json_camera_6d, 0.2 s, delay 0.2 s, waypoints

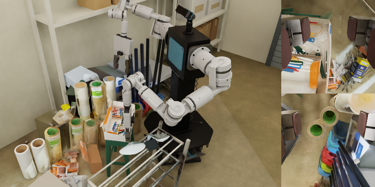R -153 -191 2119, -9 84 53, -79 -39 48, 101. L -82 290 1812, 0 76 65, -6 65 -76, 73. Camera 1756, 0 -83 -56
{"right": {"position": [-0.153, -0.191, 2.119], "rotation": [-0.609, 0.376, -0.698, -0.787, -0.392, 0.476], "gripper": 0.101}, "left": {"position": [-0.082, 0.290, 1.812], "rotation": [0.998, 0.039, -0.049, -0.063, 0.648, -0.759], "gripper": 0.073}}

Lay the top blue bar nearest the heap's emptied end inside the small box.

{"right": {"position": [-0.153, -0.190, 2.119], "rotation": [-0.612, 0.375, -0.697, -0.786, -0.392, 0.479], "gripper": 0.101}, "left": {"position": [-0.085, 0.292, 1.811], "rotation": [0.998, 0.037, -0.056, -0.067, 0.653, -0.755], "gripper": 0.071}}
